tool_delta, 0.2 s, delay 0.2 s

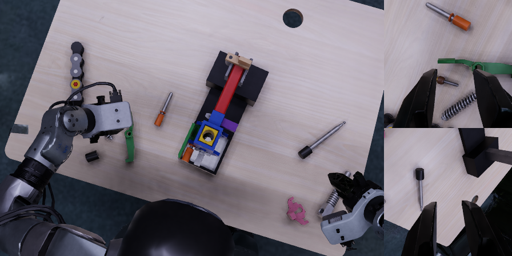R 263 875 50, -35 81 47, -50 -59 64, 22. L -152 985 188, 49 85 20, 13 16 -98, 32. Camera 1082, 0 99 17, 100 0 0

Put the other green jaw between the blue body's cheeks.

R497498498501499500499 L490490500496497493501
